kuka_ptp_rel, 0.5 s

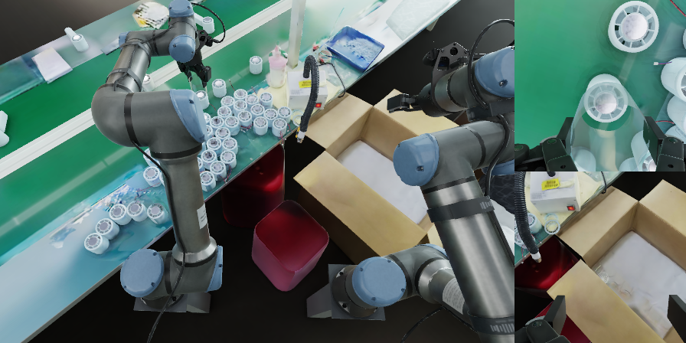R joints -73 -55 -111 -76 83 15, 380 -362 428, 49 2 -87, 0 -100 -2, 87. L joints -82 -128 -68 -75 90 32, 747 273 136, 0 0 -100, -42 -91 0, 63. Camera -130 2 1019, 48 2 -88, 4 -100 0

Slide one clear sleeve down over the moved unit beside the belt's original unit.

L: PTP_REL {A1 0.00, A2 -0.94, A3 -1.81, A4 2.74, A5 0.00, A6 0.00}
L: GRIP(22.9)
